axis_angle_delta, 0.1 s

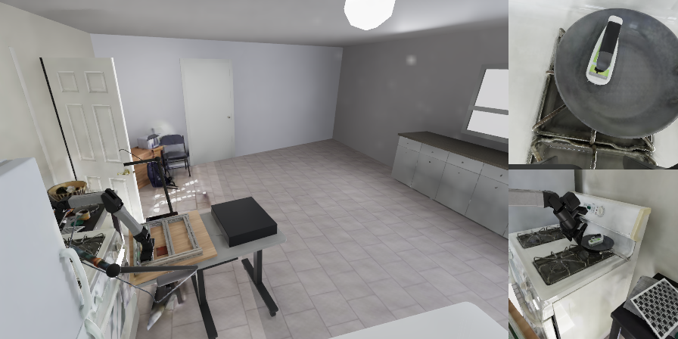R 491 -25 104, 57 6 -82, 14 -99 2, 73. Camera -344 1457 1047, -23 -90 -38, -97 25 0

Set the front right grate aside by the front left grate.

position: -5.6 -0.5 -0.7; rotation: -0.21 0.64 0.74 11.3; gripper: 7.4
